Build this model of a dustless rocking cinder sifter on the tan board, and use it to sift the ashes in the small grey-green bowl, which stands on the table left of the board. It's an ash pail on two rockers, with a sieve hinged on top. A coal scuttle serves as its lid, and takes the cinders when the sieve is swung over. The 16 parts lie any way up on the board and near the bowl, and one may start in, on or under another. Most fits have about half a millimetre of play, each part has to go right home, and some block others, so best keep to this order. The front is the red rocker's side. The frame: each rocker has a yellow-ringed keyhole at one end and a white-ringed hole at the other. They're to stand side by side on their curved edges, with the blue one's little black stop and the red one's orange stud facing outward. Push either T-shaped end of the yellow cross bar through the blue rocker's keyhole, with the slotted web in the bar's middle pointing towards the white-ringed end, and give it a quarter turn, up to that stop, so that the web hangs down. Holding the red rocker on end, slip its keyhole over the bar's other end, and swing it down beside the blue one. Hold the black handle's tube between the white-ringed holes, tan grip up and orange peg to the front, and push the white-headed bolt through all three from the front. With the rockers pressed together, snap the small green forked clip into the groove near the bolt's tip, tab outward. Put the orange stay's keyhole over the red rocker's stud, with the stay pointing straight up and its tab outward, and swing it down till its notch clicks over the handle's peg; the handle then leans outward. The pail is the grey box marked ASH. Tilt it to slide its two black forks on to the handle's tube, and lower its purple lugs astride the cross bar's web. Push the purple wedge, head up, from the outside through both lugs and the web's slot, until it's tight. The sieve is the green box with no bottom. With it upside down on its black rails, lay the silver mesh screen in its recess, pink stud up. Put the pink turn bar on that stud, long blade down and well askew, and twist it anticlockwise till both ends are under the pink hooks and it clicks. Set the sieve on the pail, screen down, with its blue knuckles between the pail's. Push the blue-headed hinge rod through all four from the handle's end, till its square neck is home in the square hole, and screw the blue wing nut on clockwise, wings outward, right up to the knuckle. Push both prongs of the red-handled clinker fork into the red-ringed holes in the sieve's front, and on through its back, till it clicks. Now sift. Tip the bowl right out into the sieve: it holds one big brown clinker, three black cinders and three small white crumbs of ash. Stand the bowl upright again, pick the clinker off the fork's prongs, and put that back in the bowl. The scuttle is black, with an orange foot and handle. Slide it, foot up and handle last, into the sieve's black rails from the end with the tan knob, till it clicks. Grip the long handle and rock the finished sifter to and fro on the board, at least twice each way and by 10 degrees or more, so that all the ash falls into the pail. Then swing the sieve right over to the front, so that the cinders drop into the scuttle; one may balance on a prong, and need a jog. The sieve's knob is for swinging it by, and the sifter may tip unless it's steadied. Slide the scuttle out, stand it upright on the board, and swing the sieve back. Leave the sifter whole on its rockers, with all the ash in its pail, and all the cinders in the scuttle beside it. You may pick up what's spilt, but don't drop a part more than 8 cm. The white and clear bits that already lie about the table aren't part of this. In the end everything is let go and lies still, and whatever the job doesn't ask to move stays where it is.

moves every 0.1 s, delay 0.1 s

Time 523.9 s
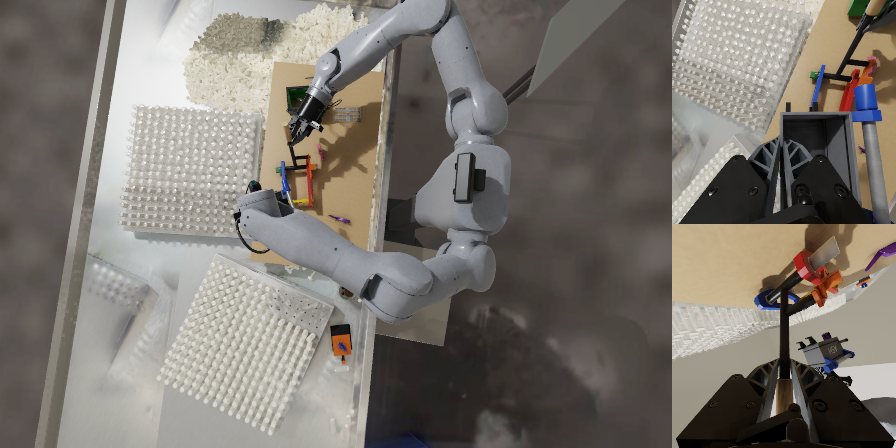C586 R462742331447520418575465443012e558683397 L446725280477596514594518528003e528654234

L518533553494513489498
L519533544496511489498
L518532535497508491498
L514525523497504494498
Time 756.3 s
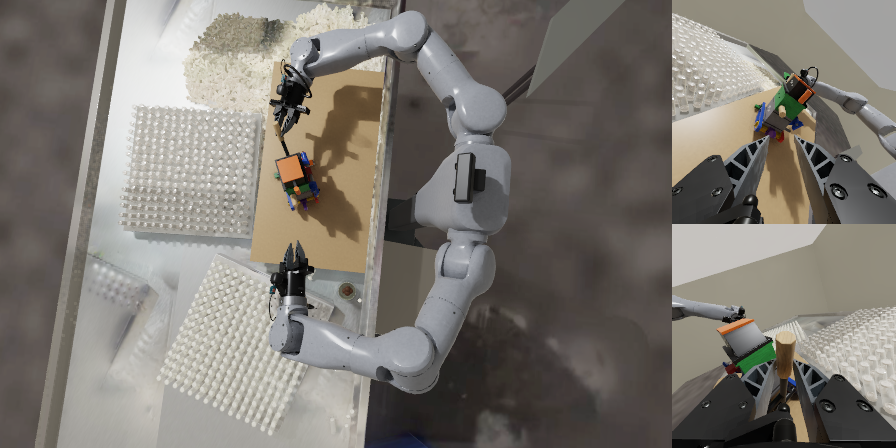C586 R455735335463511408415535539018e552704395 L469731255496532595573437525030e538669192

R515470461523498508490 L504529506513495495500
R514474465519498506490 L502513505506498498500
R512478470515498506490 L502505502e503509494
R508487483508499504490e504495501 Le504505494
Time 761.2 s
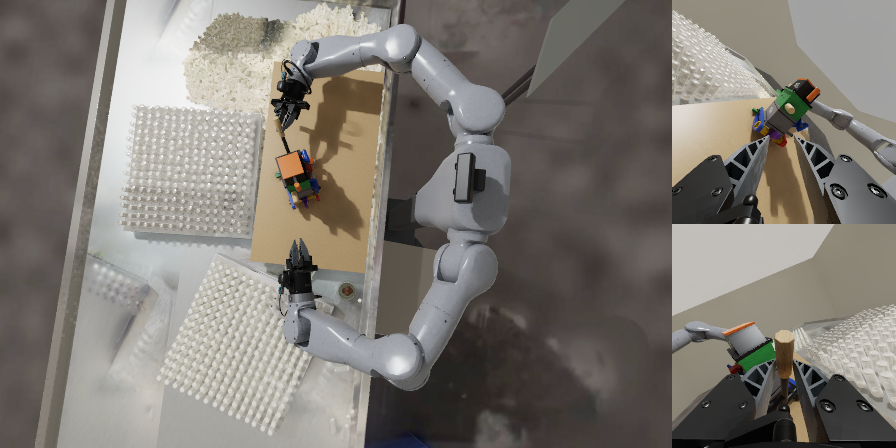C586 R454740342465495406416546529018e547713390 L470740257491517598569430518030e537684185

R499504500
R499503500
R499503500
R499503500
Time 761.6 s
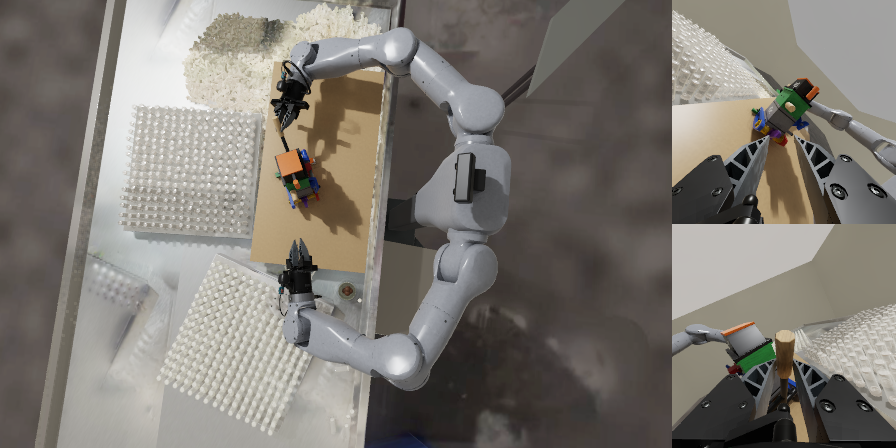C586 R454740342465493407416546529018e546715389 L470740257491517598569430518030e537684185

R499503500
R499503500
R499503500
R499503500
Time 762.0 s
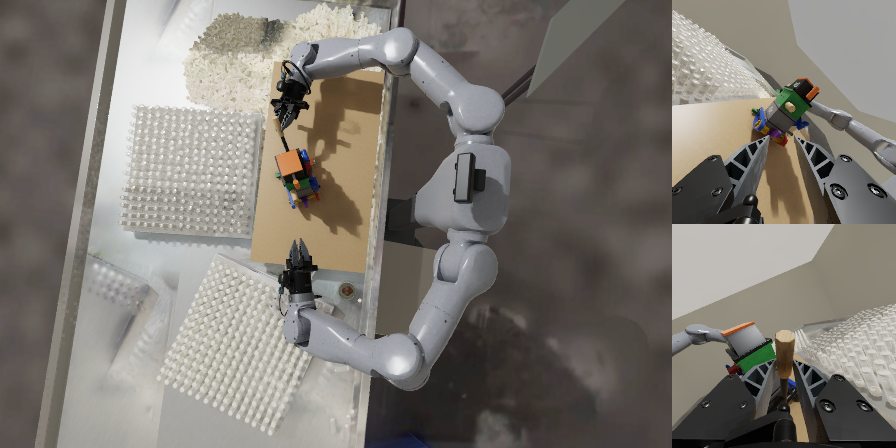C586 R454740342465493407416546529018e546715389 L470740257491517598569430518030e537684185

R500503500
R500503501
R500503501
R500503501
R500502500
R500502500
R502497494506500501490 L500500500500500500507
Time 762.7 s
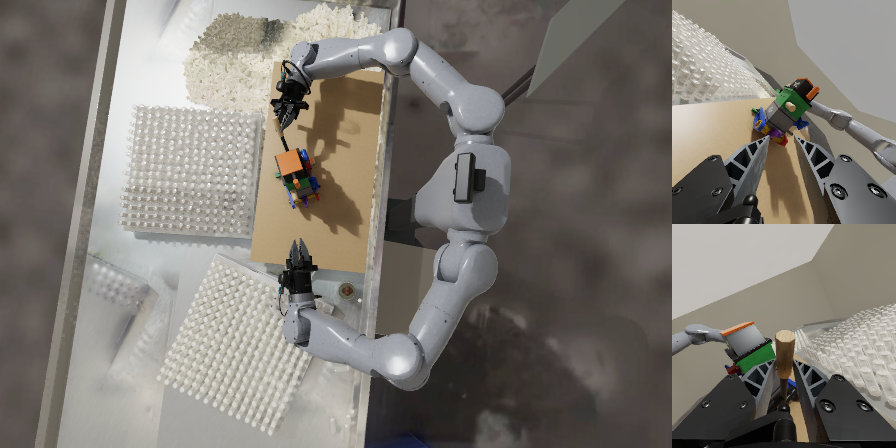C586 R453740342465494407416546529018e547714390 L470740257491517598569430518030e537684185

R504491488511500502490 L500500500500500500507
R507486486511500503490 L499502510
R507486487510500503490 L498504521
R507488489509499503490 L500504527
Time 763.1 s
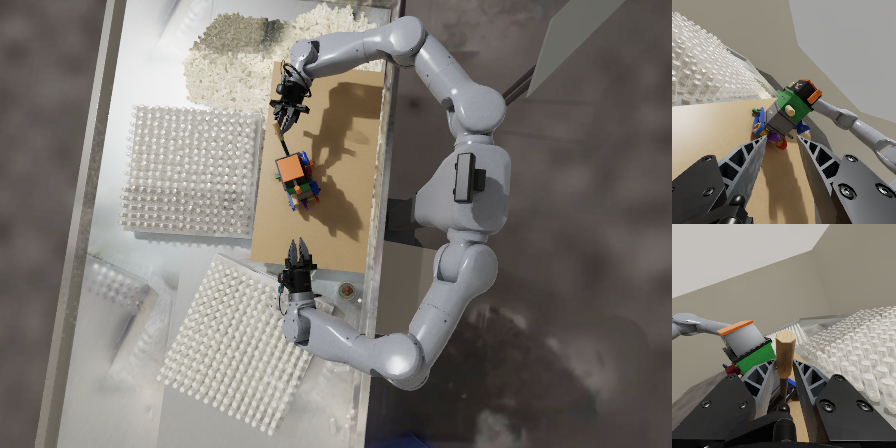C586 R454737337464505407415539535018e550709393 L469740259490517598569430519036e537684185

R506489490508499502490 L500504526
R504491492506500501490 L500503519
R504493494504500501490 L501502514
R503497498 L501501508
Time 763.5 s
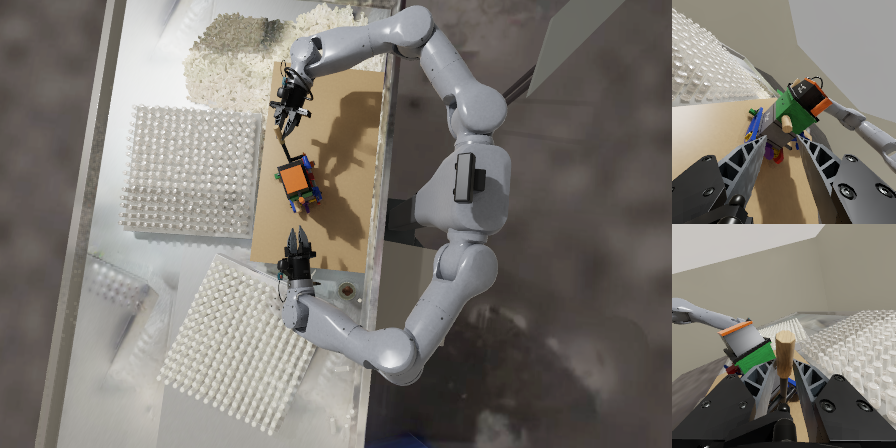C586 R456734333464513408414533539018e553704396 L469742267491517598569430519036e534684188

R502499500 L501500505
L501500502
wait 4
L503502514500497499500
L505503526500495499500
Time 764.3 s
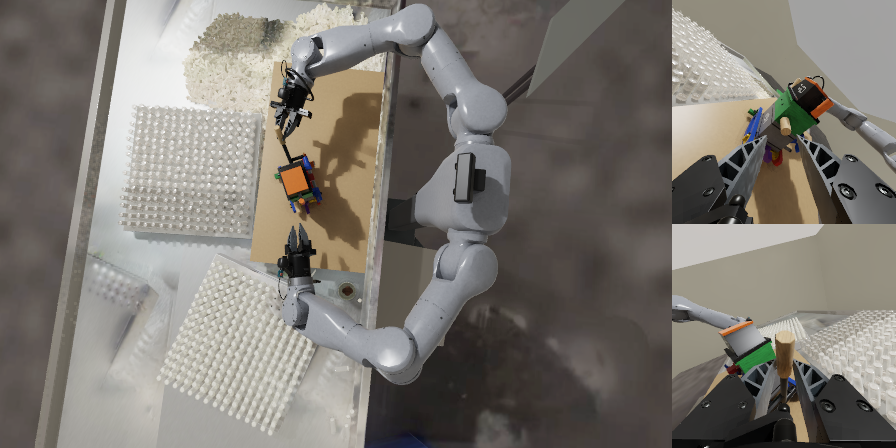C586 R456733333464514408414532539018e554703397 L469742270490518598568430520036e533684189

L506501529500497499500
L502501527
L500501521
L500502516
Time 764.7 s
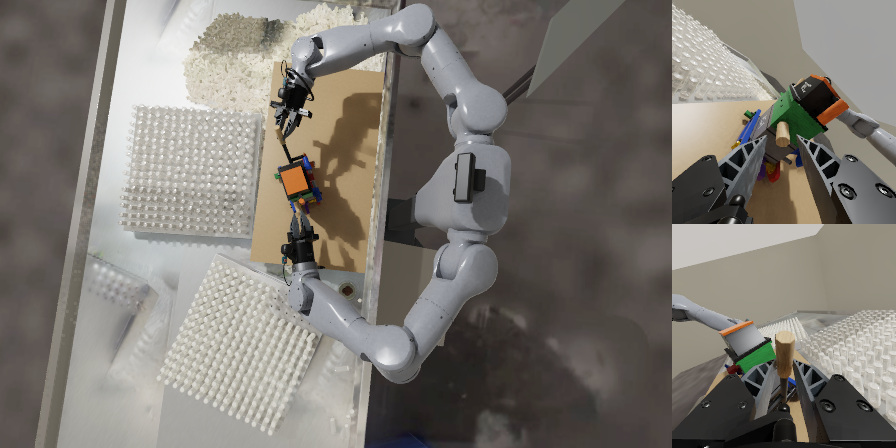C586 R456733333464514408414533539018e554703397 L470744280486518597567429523036e532683190

L499501507
L500500503
hold
hold
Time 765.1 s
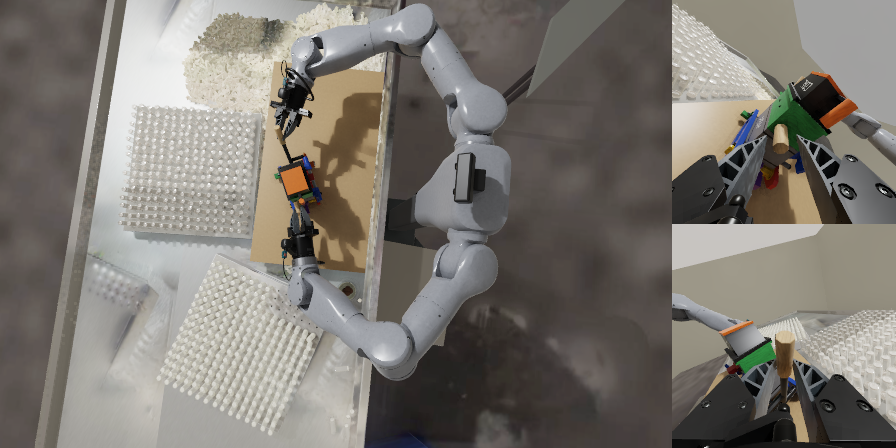C586 R456733333464514408414533539018e554703397 L470744283487518597567429522036e531683191

L500500500500499500463
L500500500500499500463
L500499500500500500477
L500499499500500500484
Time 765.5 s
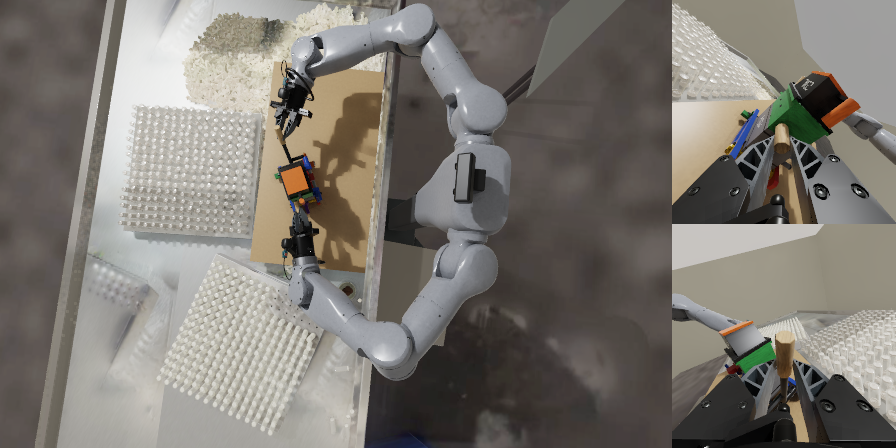C586 R456733333464514408414533539018e554703397 L470744283486518597566429523017e531683191

L500499499500500500484
L500499499500500500484
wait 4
L502491501
L505483502
L512475505
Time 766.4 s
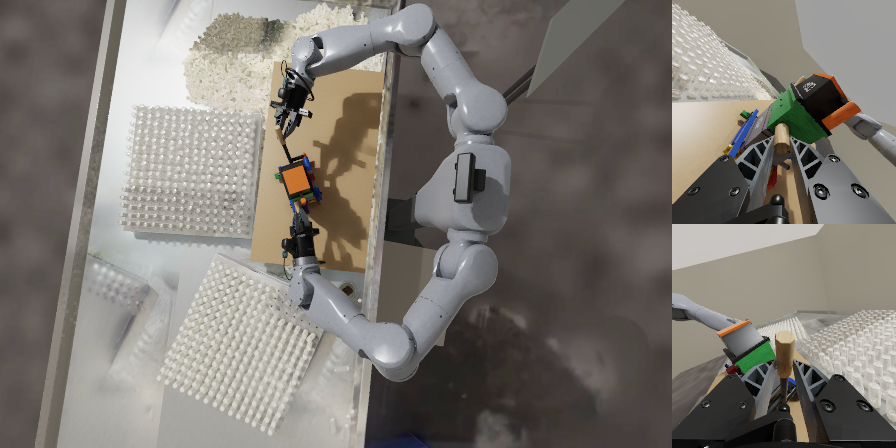C586 R456733333464514408414533539018e554703397 L470743283486519597566429523017e531682191

L518471507
L525473509
L528478510
L531486511
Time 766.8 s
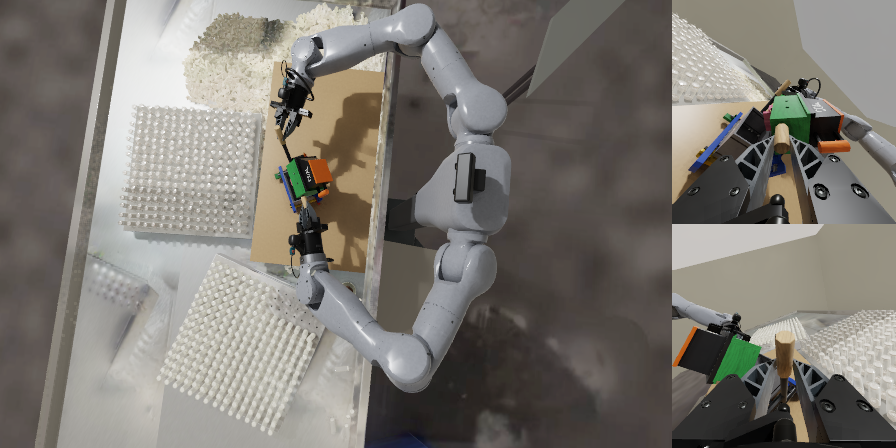C586 R456733333464514408414533539018e554703397 L478733286486519597566429523017e539677186

L533491511
L534500511
L533506511
L530514510
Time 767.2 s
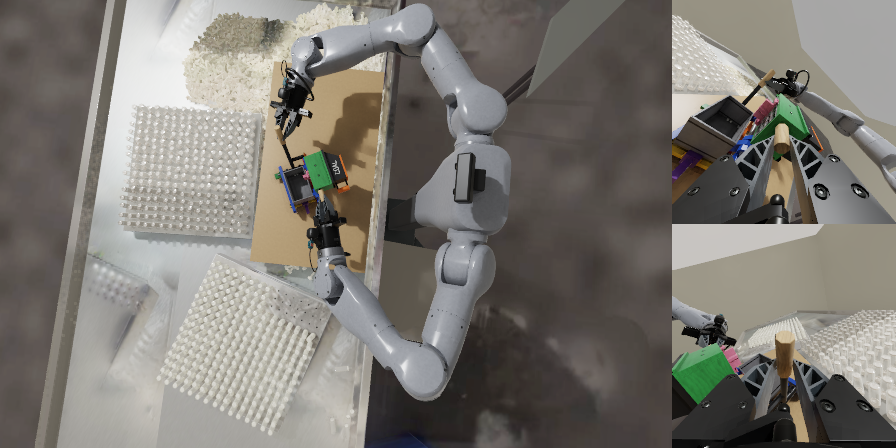C586 R456733333464514408414533539018e554703397 L492731290486518597567429523017e546677181

L527519509
L523525508
L519530507
L513527504
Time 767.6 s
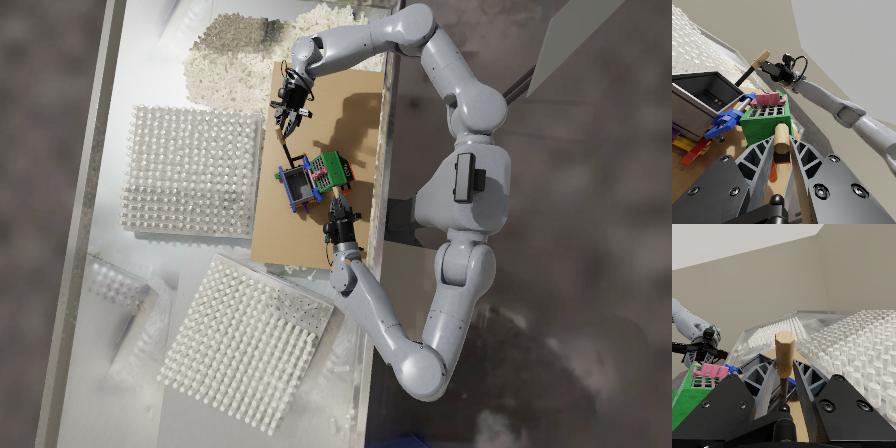C586 R456733333464514408414533539018e554703397 L502739294486518597567429523017e547680180

L508522502
L504517500
L502516498
L500514498
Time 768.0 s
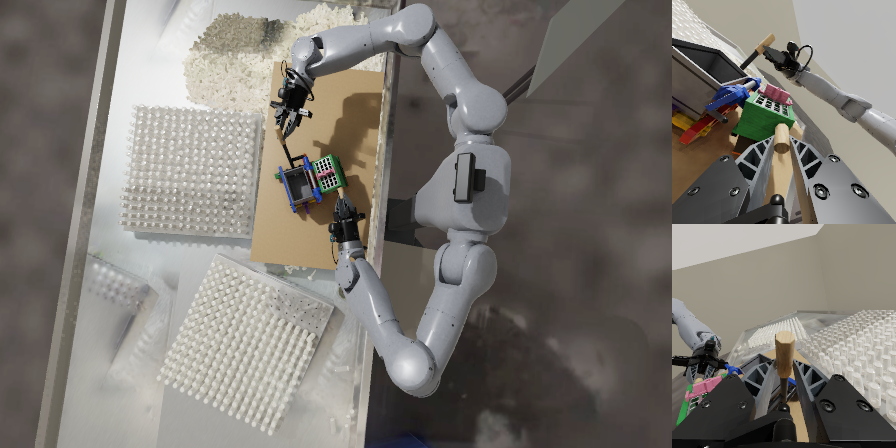C586 R456733333464514408414533539018e554703397 L504747294486518597566429523017e543683181

L500513499
L500508500
L500504500
hold
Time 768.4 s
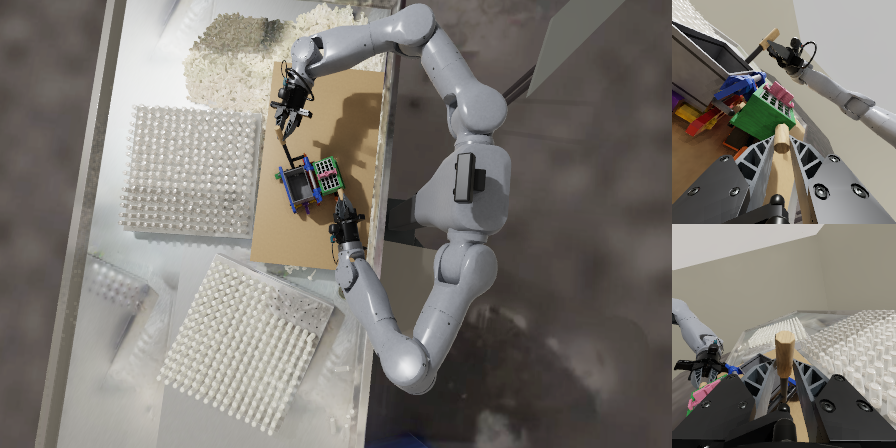C586 R456733333464514408414533539018e554703397 L504750294486518597566429523017e541684182

hold
hold
hold
hold
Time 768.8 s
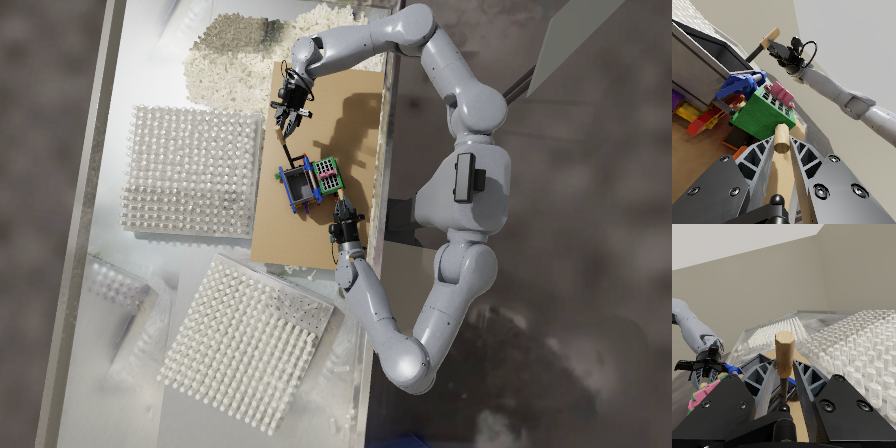C586 R456733333464514408414533539018e554703397 L504751294486518597566429523017e541684182

hold
hold
hold
hold
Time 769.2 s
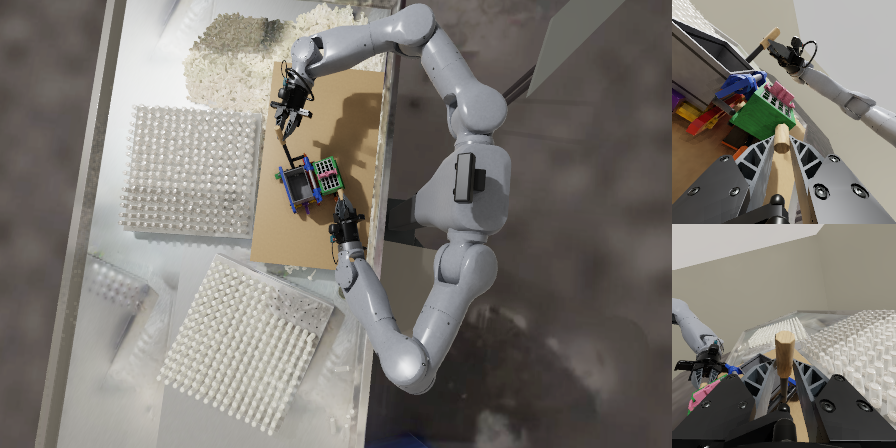C586 R456733333464514408414533539018e554703397 L504751294486518597566429523017e541684182

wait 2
L500499501500500500518
L500499500500500500518
L500500500500500500515
hold
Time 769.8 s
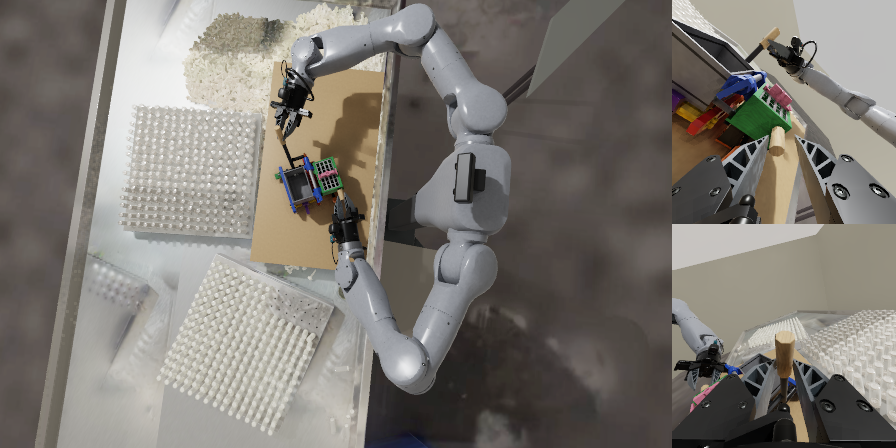C586 R456733333464514408414533539018e554703397 L504751294486518597566429523032e541684182

hold
hold
hold
hold
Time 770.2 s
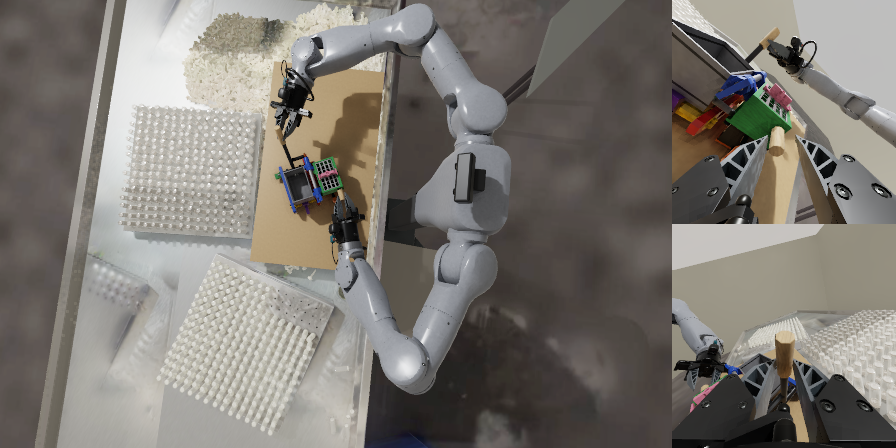C586 R456733333464514408414533539018e554703397 L504751294486518597566429523033e541684182

hold
hold
hold
hold
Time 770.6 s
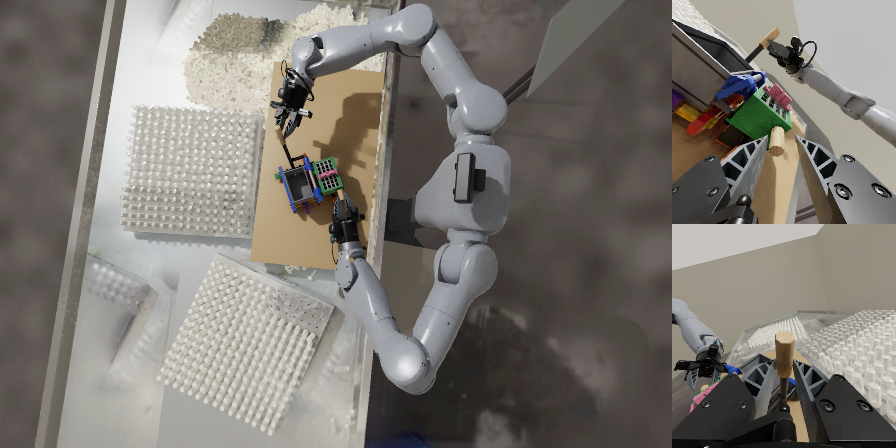C586 R456733333464514408414533539018e554703397 L504751294486518597566429523033e541684182

hold
hold
hold
hold
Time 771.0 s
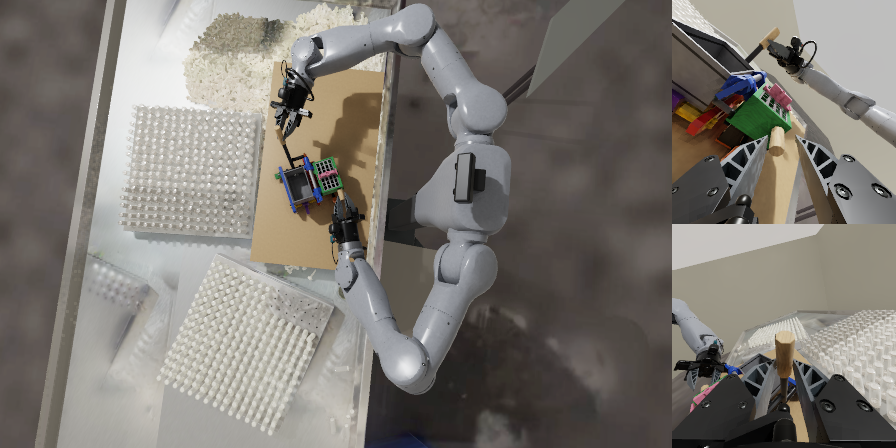C586 R456733333464514408414533539018e554703397 L504751294486518597566429523033e541684182

hold
hold
hold
hold
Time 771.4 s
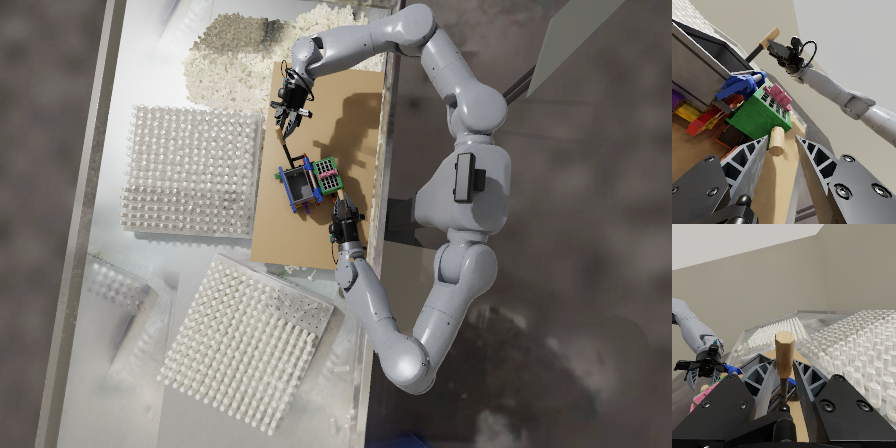C586 R456733333464514408414533539018e554703397 L504751294486518597566429523033e541684182

hold
hold
hold
hold
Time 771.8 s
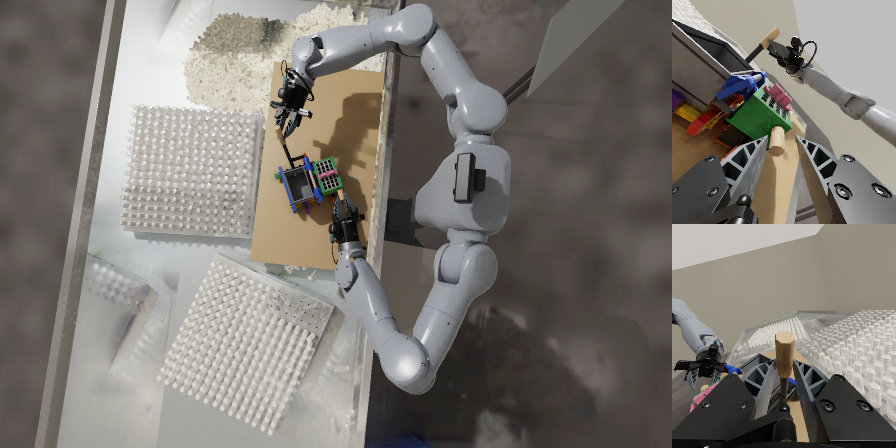C586 R456733333464514408414533539018e554703397 L504751294486518597566429523033e541684182

hold
hold
hold
hold
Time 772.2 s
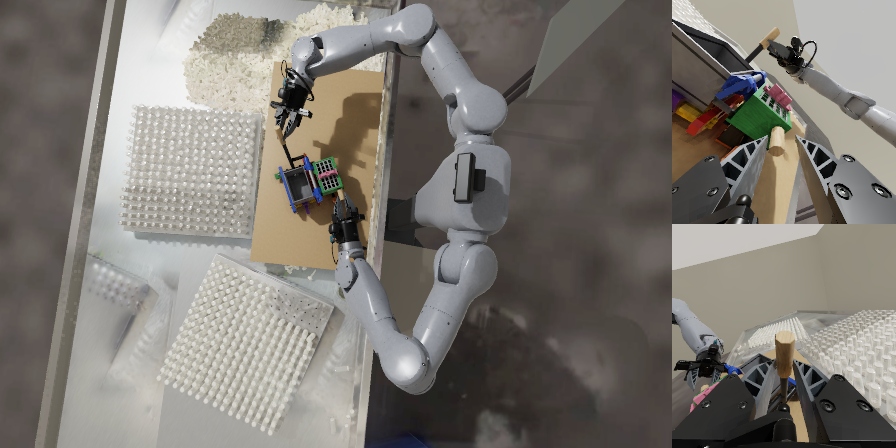C586 R456733333464514408414533539018e554703397 L504751294486518597566429523033e541684182

hold
hold
hold
hold
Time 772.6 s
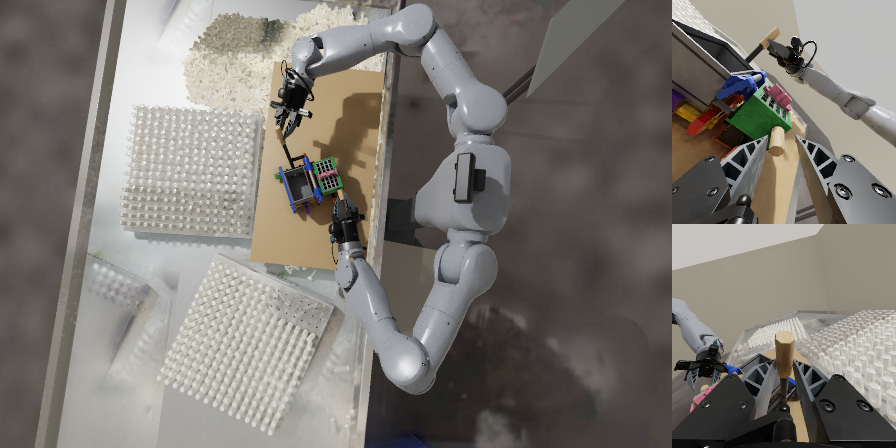C586 R456733333464514408414533539018e554703397 L504751294486518597566429523033e541684182

hold
hold
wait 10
L501498490
L503496479
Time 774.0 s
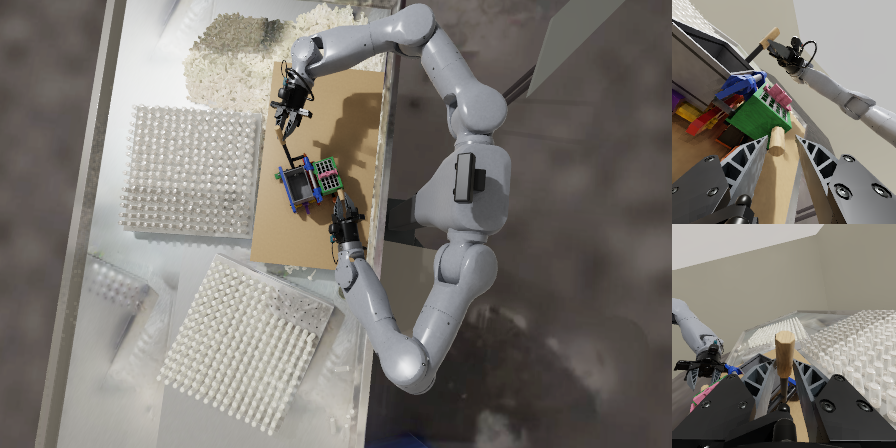C586 R456733333464514408414533539018e554703397 L505751293486518597566429523033e542684182

L501501473497500510500
L498507473494500520500
L494516483491499529500
L491522493488499534500
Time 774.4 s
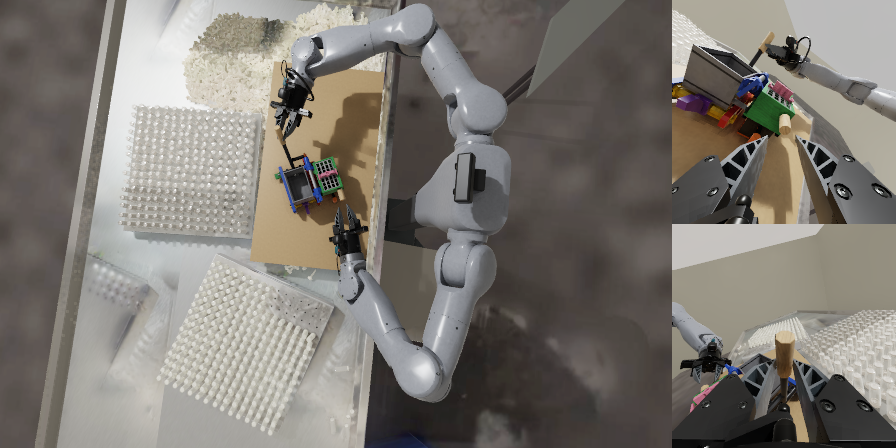C586 R456733333464514408414533539018e554703397 L505753284483522596580446527033e549684177

L495522498488501531500
L498521499490502527500
L499517499493501519500
L500513499495500513500
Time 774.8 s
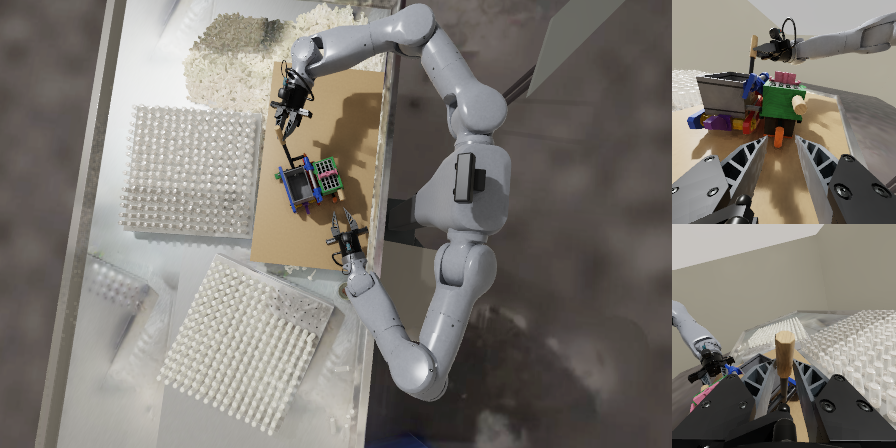C586 R456733333464514408414533539018e554703397 L501761282472526592594490532033e546684179

L500506500497500506500
L502502501
hold
hold
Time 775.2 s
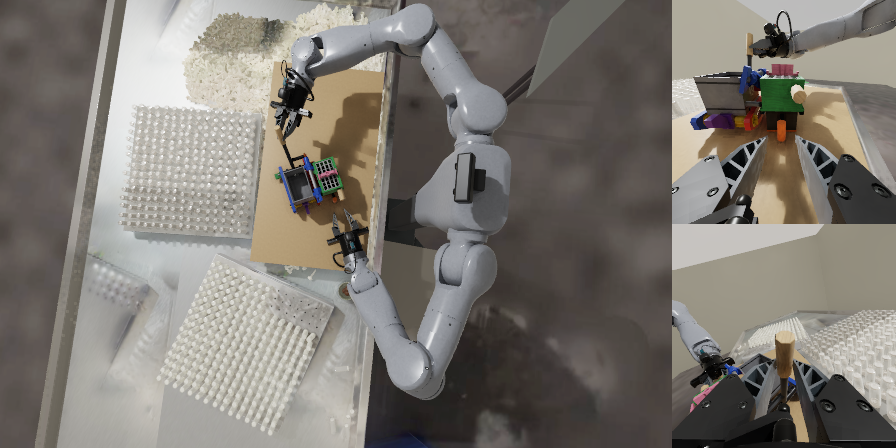C586 R456733333464514408414533539018e554703397 L501764282469527591595499532033e544685180

hold
L496503511500501501500
L492507521500501502500
L492509524
L494509523
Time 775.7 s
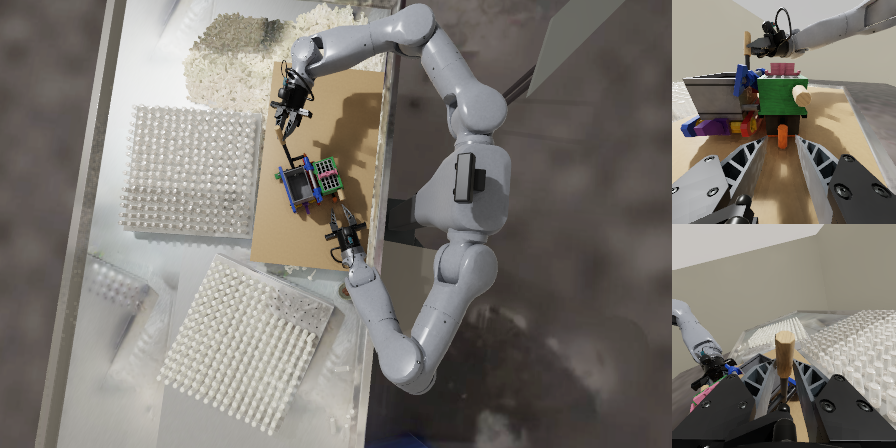C586 R456733333464514408414533539018e554703397 L499765287469527591595500532033e539686183

L495507517
L497505512
L498503506
L499501502
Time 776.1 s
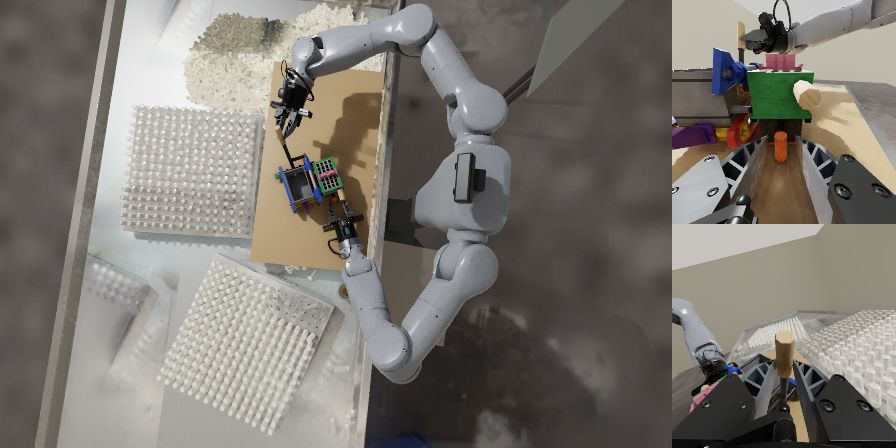C586 R456733333464514408414533539018e554703397 L498767293470527591595500531033e533687188

hold
hold
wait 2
L499500500500499501467
L499500500500499501467
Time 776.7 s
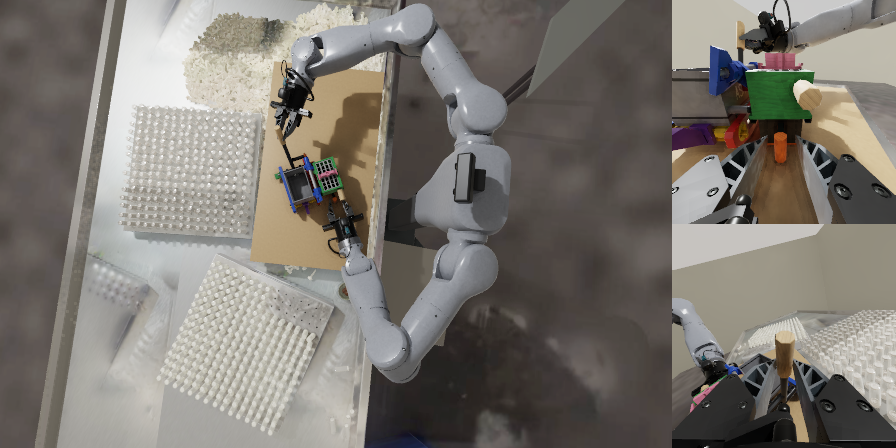C586 R456733333464514408414533539018e554703397 L497767293469527591595501532027e532688188

L501500501500500500480
L501500501501500500487
L501500501501500500487
L501500500500501500487
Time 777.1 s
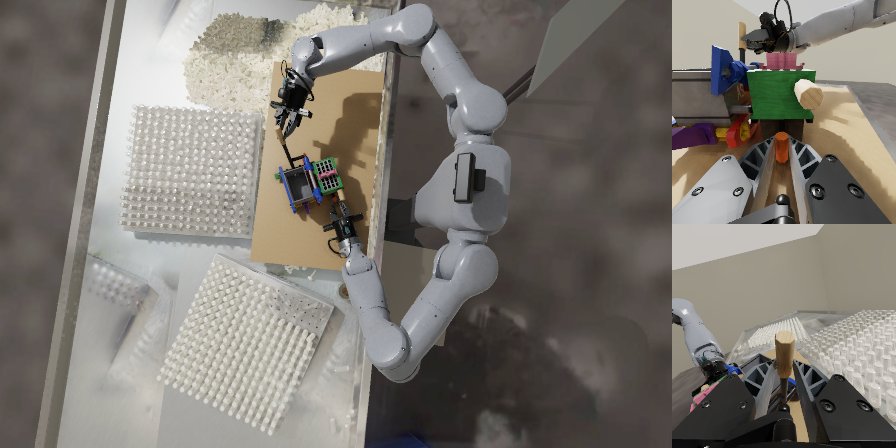C586 R456733333464514408414533539018e554703397 L497767293469526591595501532014e532688188

hold
hold
hold
hold
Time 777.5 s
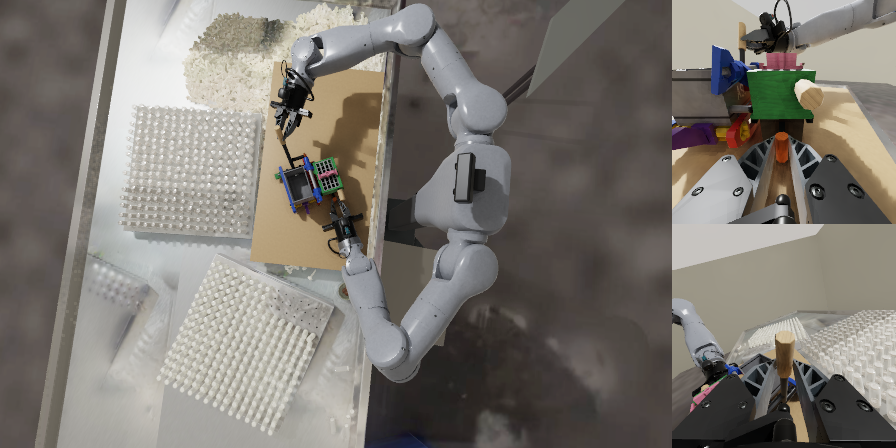C586 R456733333464514408414533539018e554703397 L497767293469526591595501532014e533688188

hold
L502499495
L504499489500500499490
L504499486
L504499487499499500490
L503499489
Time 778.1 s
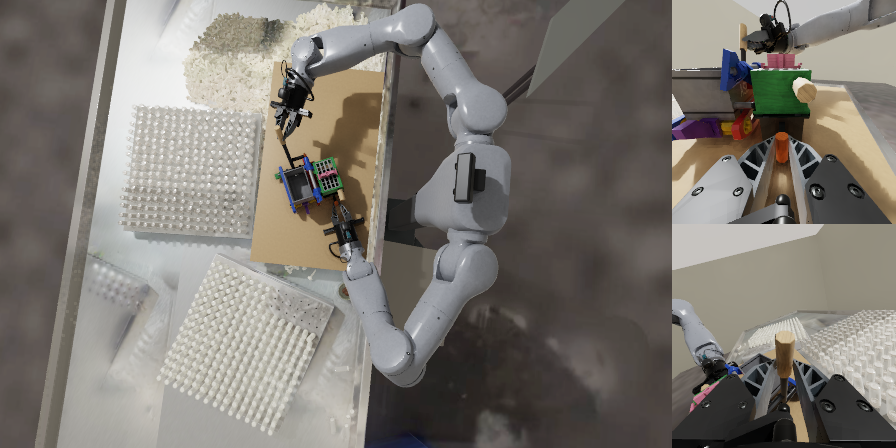C586 R456733333464514408414533539018e554703397 L498767289470527591595501531014e535687186

L503499492
L501500496
hold
hold
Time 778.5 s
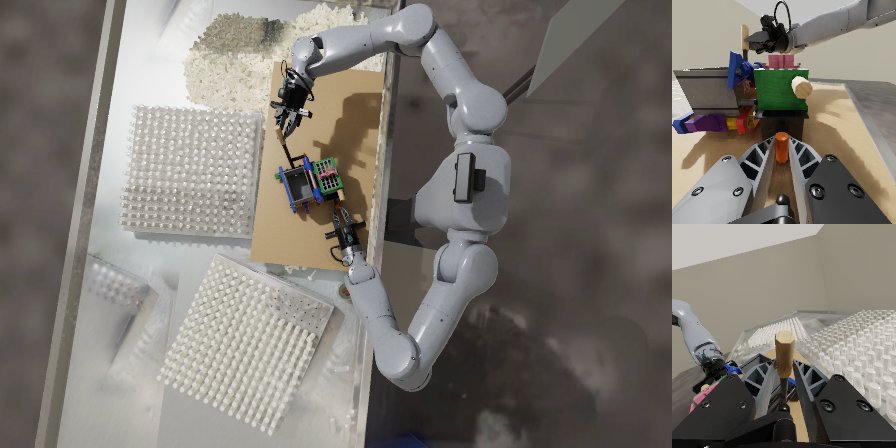C586 R456733333464514408414533539018e554703397 L499767287469528591595501532014e538687183

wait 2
L502499493
L504499486
L505499483
L505499483
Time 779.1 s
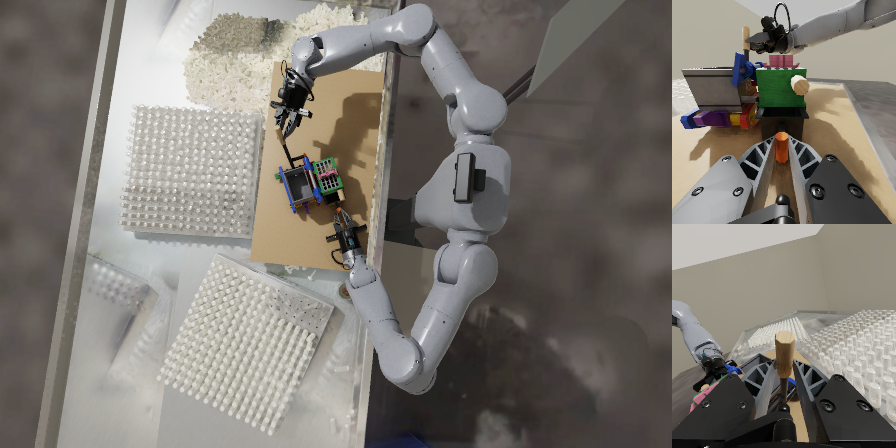C586 R456733333464514408414533539018e554703397 L500767283469528591595501532014e542687181

L505499483
L505499483499500500490
L504499483
L504499483
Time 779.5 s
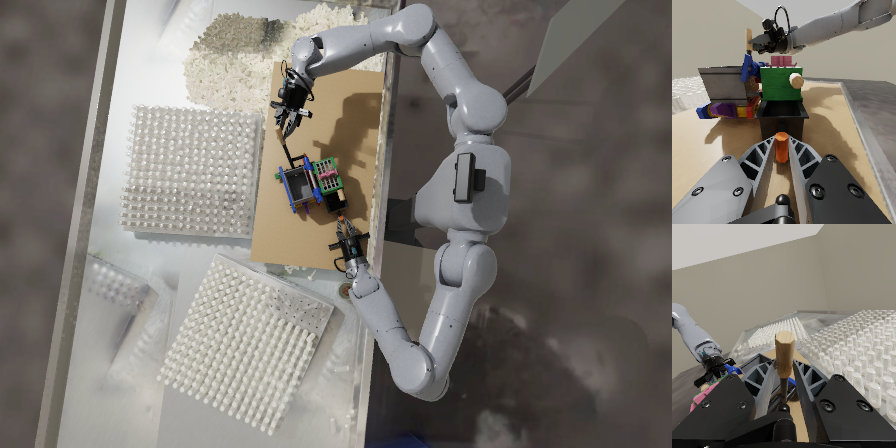C586 R456733333464514408414533539018e554703397 L503767276470528591595501531014e548687177

L504499483
L504499483
L504499483499500500490
L503499483
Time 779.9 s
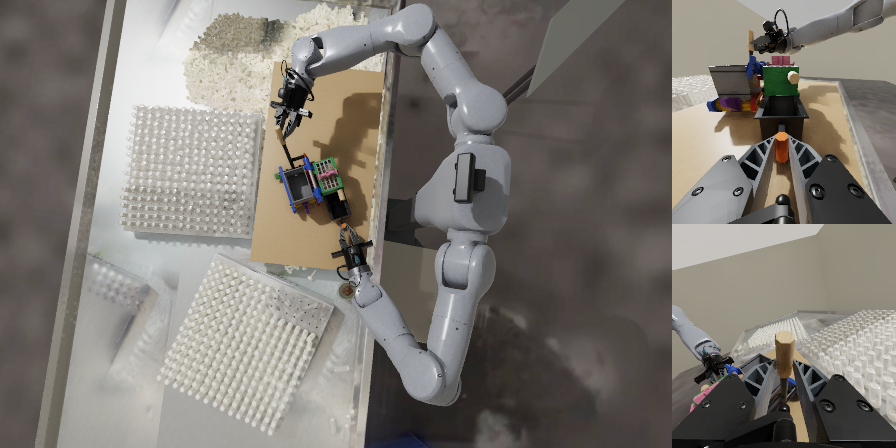C586 R456733333464514408414533539018e554703397 L505767270470529591595501531014e554686174

L503500484
L503501486501499500490
L501501492
L499501496
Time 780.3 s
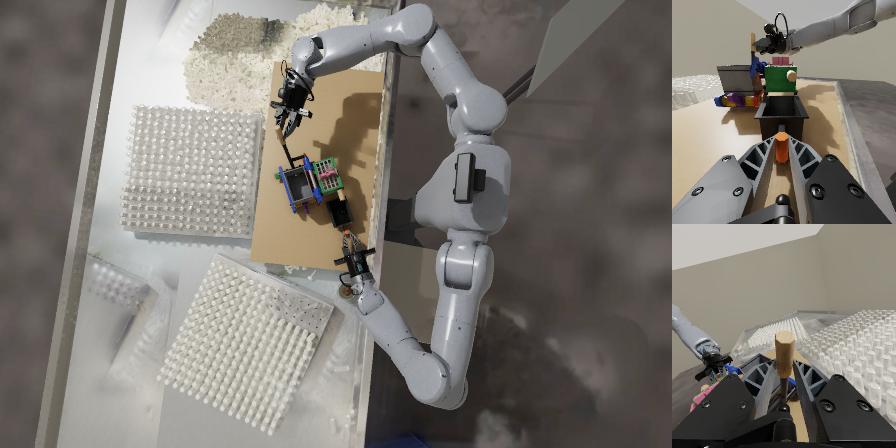C586 R456733333464514408414533539018e554703397 L507767264470528591595500531014e556683174

hold
hold
hold
hold
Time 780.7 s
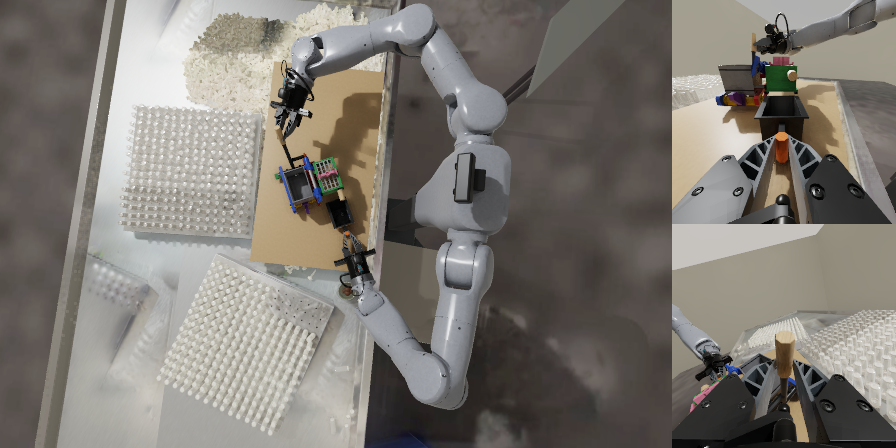C586 R456733333464514408414533539018e554703397 L507767264470528591595500531014e556683174

hold
hold
hold
hold
